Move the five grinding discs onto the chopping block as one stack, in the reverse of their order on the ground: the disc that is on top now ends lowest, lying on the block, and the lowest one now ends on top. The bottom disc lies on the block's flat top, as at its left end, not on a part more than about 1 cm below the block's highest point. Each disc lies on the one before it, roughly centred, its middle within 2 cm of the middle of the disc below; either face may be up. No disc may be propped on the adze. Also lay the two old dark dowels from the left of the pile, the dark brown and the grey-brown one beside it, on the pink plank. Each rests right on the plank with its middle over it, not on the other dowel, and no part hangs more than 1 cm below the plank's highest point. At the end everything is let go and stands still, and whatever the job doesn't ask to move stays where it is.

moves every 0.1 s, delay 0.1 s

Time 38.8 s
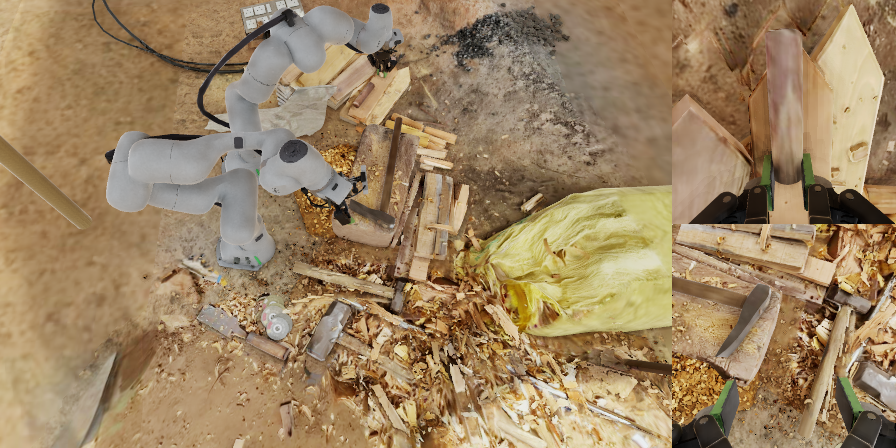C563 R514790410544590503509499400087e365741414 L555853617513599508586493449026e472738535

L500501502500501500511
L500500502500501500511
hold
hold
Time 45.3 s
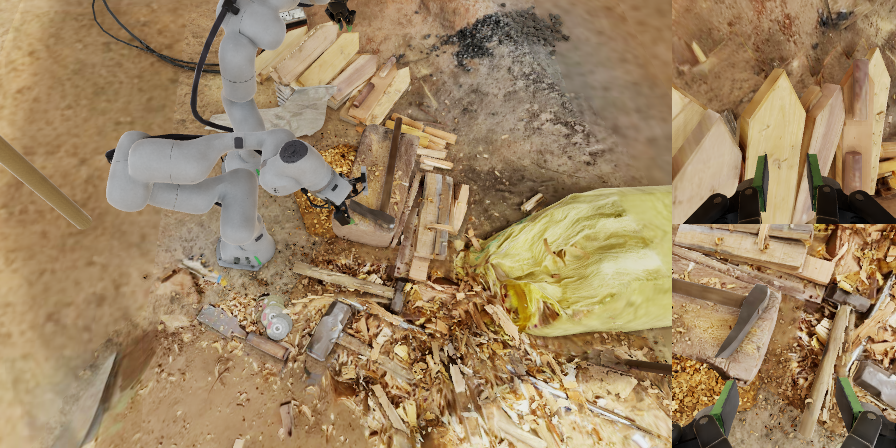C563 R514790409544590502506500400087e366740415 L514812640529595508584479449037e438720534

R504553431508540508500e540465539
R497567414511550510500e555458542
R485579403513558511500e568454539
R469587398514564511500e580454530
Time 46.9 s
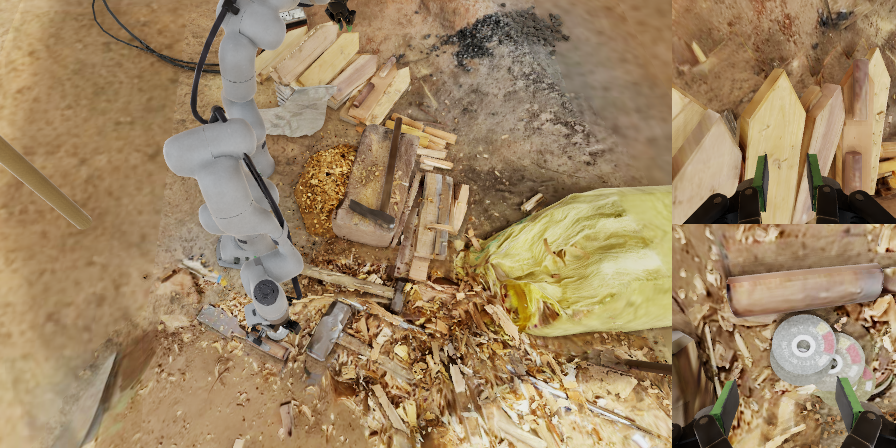C563 R454865339500600499414501551087e424714413 L514812640529595508584479449037e438720534

R495508506500508500500
R501502506500504499500
R502501505
R501501505
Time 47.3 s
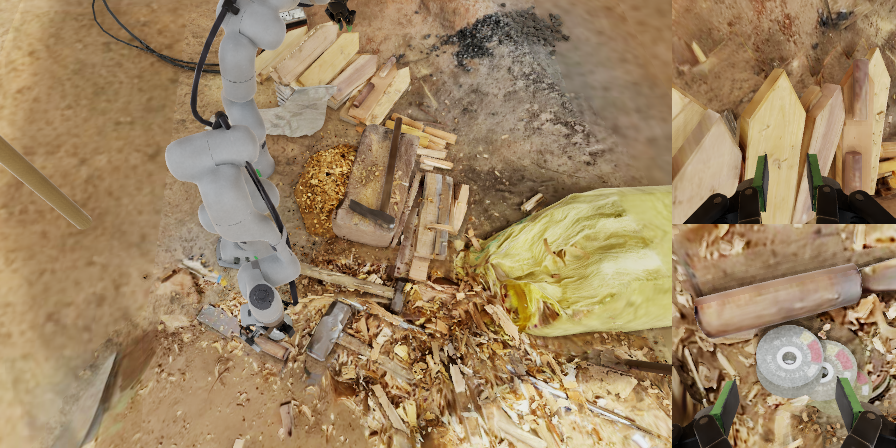C563 R451868340499600501419499558087e426715410 L514812640529595508584479449037e438720534

R501501505
R501501505
R501501505
R501501505
R501501505
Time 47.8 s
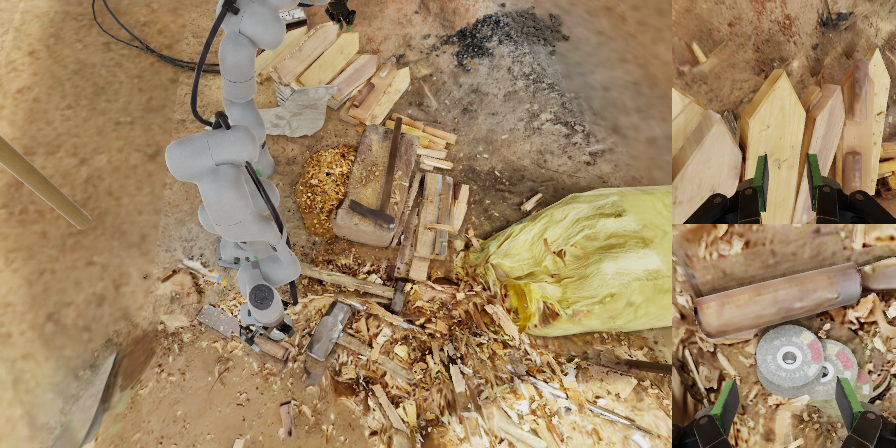C563 R451868340500600501419499559087e426715410 L514812640529595508584479449037e438720534

R501501505
R501500504
R500499502
hold
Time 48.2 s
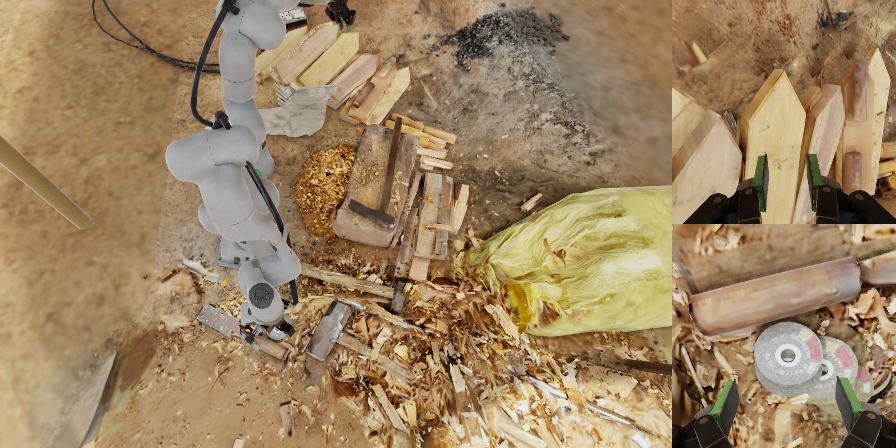C563 R451869341500600501419500559087e426715410 L514812640529595508584479449037e438720534

R500498500
R500498500
R500498500
R500498500
R500498500
R500498500
R500498500
R500498500
R497504497500500502500
R494510494502500503500
R492518492502500504500
R491524491503499504500
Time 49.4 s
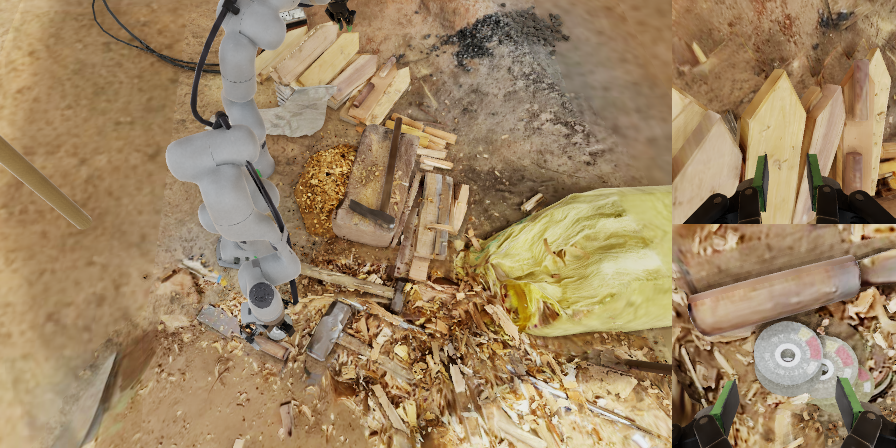C563 R451869341500600501420500560087e427715409 L514812640529595508584479449037e438720534

R492524491502499504500
R494525491502498504500
R496523490502498504500
R496521490502498504500
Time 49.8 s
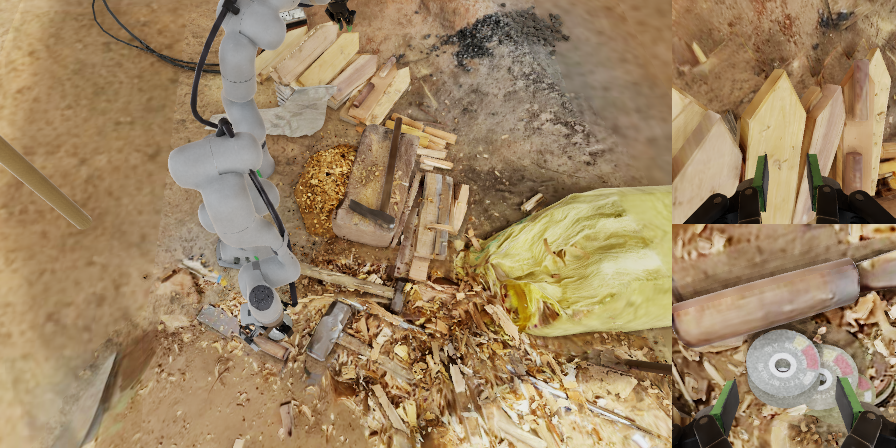C563 R450873341499600501421498561087e429716404 L514812640529595508584479449037e438720534

R497518490502498503500
R497518490501498503500
R498518491501498503500
R498517492501498503500
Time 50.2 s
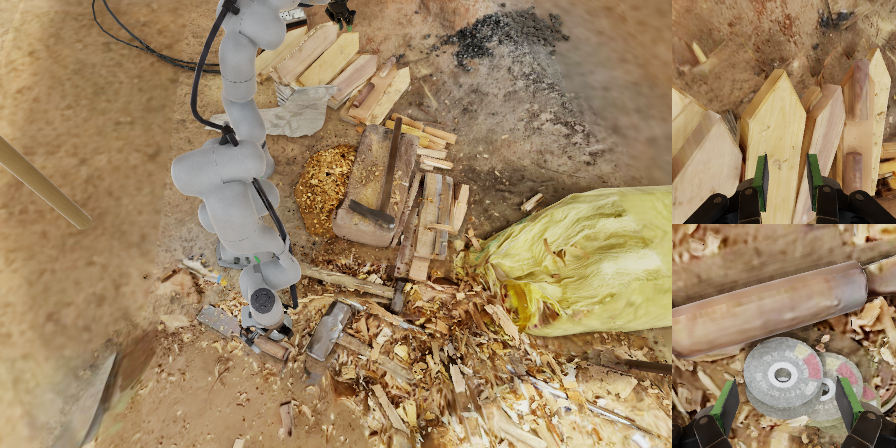C563 R449876341498600502421497561087e431717400 L514812640529595508584479449037e438720534

R498516492502498502500
R498514492502498502500
R498512492501498502500
R498510492
